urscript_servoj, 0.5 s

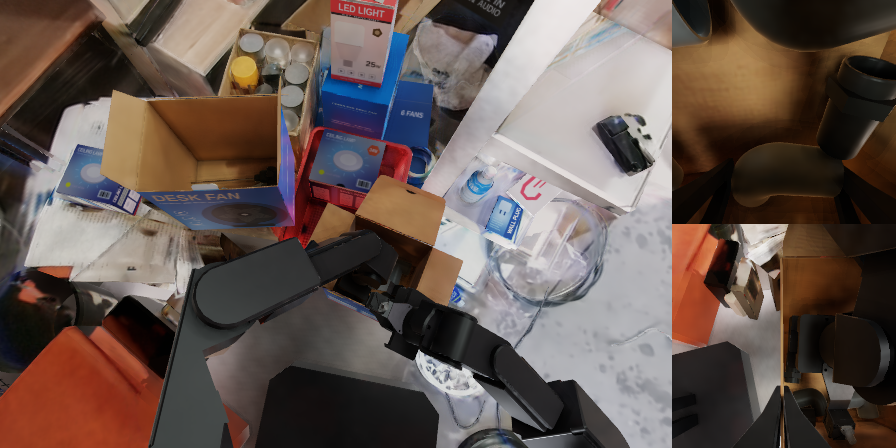R joints -41 21 50 -105 -55 16 75, 389 22 305, 16 61 -77, 96 -26 -1, 2. L joints 75 -9 -113 56 68 -52 -69, 461 80 152, -9 28 -95, -95 27 17, 68. Camera 349 86 976, 27 5 -96, 17 -99 0
servoj([-0.7207, 0.3682, 0.8713, -1.8343, -0.9647, 0.2746, 1.3070]) # right
rq_move(251) # right
servoj([1.3082, -0.1607, -1.9640, 0.9796, 1.1791, -0.9133, -1.2091]) # left
rq_move(82) # left

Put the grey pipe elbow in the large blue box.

servoj([-0.7512, 0.3875, 0.9196, -1.8400, -0.9795, 0.2433, 1.2703]) # right
rq_move(255) # right
servoj([1.4751, -0.2341, -1.9479, 1.1030, 1.3576, -0.9121, -1.2728]) # left
rq_move(186) # left
